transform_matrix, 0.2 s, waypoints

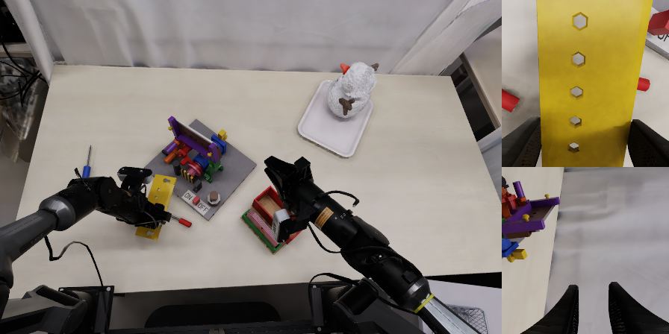R 248 -107 303, 75 61 -25, 24 11 97, 21. L 207 162 78, 6 -28 -96, -25 -94 26, 61. Camera -3 0 859, 41 -11 -91, -2 -99 11
right matrix: -0.617 0.236 0.750 0.248 0.784 0.112 0.610 -0.107 0.060 0.965 -0.254 0.303; gripper: 0.021
left matrix: 0.968 -0.246 0.056 0.207 -0.222 -0.935 -0.277 0.162 0.121 0.255 -0.959 0.078; gripper: 0.061

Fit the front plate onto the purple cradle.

right matrix: -0.739 0.117 0.664 0.236 0.665 0.285 0.690 -0.083 -0.108 0.952 -0.288 0.282
left matrix: 0.887 -0.448 0.111 0.219 -0.387 -0.853 -0.351 0.136 0.252 0.268 -0.930 0.096; gripper: 0.020
